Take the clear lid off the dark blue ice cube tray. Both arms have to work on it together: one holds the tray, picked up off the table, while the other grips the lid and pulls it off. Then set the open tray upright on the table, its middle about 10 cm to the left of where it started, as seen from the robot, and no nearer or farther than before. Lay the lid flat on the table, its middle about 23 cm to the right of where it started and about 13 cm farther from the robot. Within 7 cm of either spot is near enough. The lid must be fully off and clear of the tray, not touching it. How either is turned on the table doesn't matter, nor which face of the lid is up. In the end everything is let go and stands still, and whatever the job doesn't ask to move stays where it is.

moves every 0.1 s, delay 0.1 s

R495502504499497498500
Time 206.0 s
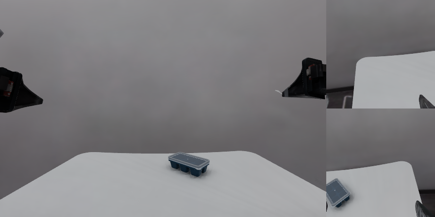C502 R565494321492522597598518504088 L430493325516522596598508482089

R489503508497494497500
R476505520496487494500
R465505530495481492500
R457506540497476491500
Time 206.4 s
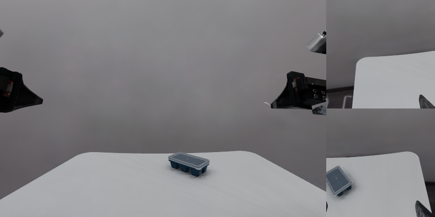C502 R560501326483534592598514513088 L430493325516522596598508482089

R454508546499475491500
R453517546499475491500
R453523545499475492500
R455532539498476492500
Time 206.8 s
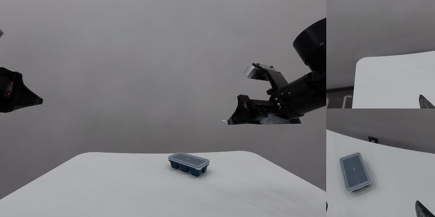C502 R544510342461547579591506542088 L430493325516522596598508482089

R457537534498477493500
R465535524498481494500
R472531517498484496500
R481520511499489497500
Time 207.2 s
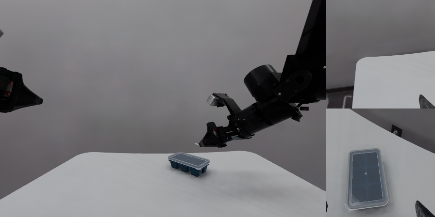C502 R530524355446555563577502564088 L430493325516522596598508482089

R487513505499493498500
R493506501500496499500
R496502499
R498500499
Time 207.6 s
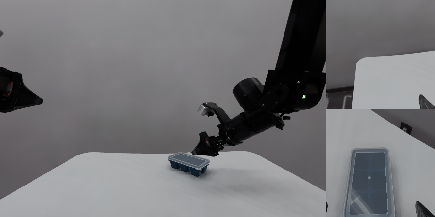C502 R526529357443557559572501569088 L430493325516522596598508482089

R498500499
R498499499
R498499499
hold
hold
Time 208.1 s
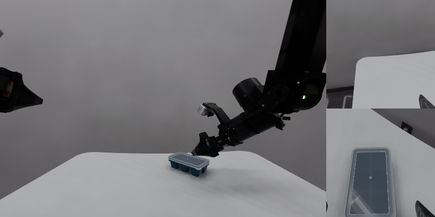C502 R526529357442557558572501570088 L430493325516522596598508482089

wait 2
R494504505
R489509509
R481516516500499501500
R477520521
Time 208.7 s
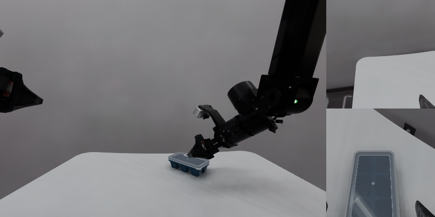C502 R521533360441557557570501572088 L430493325516522596598508482089

R479520520
R483518518
R490513513
R495508508
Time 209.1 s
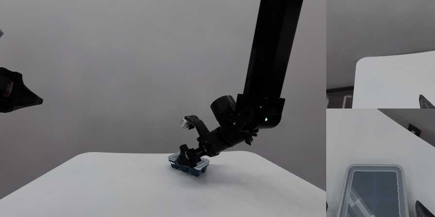C502 R514540366440557556569502572088 L430493325516522596598508482089

R499504505
R501501503
hold
hold
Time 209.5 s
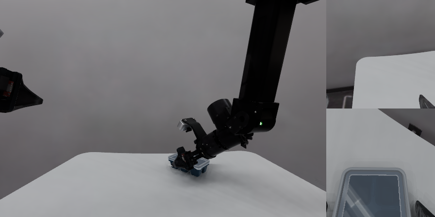C502 R513541367440557557570502572088 L430493325516522596598508482089

hold
hold
hold
hold
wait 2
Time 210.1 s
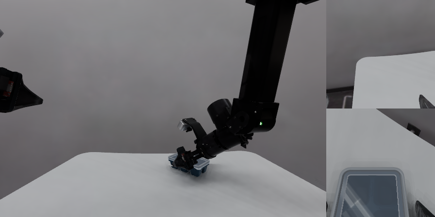C502 R513541368441557557570502571088 L430493325516522596598508482089

R500500500500500500460 L504500502499503501500
R500500500500500500460 L508501504498506502500
R500500500500500500460 L518499510497514504500
R500501500500500500460 L526496516496520506500
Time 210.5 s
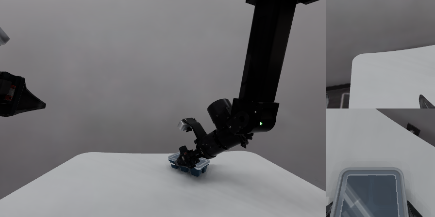C502 R513541368441557557570501571068 L433496326523529593596509474089

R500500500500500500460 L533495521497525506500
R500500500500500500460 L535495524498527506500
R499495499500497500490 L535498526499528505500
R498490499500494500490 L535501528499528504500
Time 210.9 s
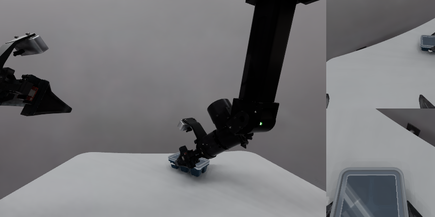C502 R513541368441557557570502571068 L444498333546539580584511447089

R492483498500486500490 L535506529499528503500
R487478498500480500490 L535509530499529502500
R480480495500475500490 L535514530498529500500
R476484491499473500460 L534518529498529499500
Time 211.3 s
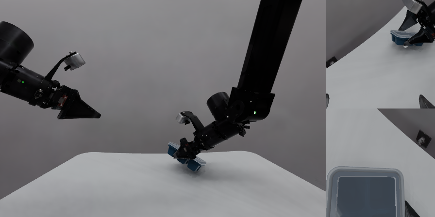C502 R510535369432557547558502582062 L458502345570544557559509420089

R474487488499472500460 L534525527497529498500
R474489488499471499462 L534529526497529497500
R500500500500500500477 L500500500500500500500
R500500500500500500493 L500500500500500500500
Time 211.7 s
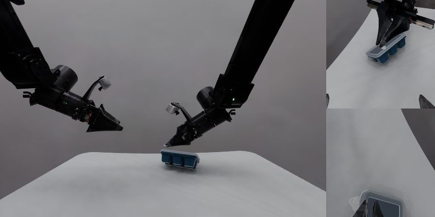C502 R502530367421556526532501595000 L468512354583546531534503406089

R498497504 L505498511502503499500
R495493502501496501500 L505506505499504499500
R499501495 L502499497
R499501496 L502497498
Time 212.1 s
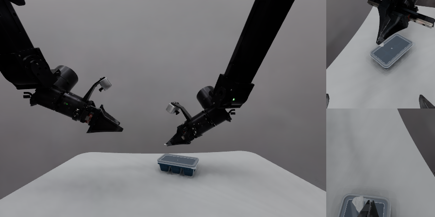C502 R502529370422556527533500595000 L469512357583545531533504406089

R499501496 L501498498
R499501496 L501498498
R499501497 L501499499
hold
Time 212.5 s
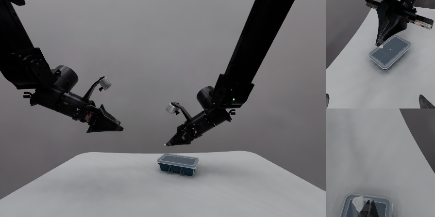C502 R502529369421556526532500595000 L469511357584545530532504405089

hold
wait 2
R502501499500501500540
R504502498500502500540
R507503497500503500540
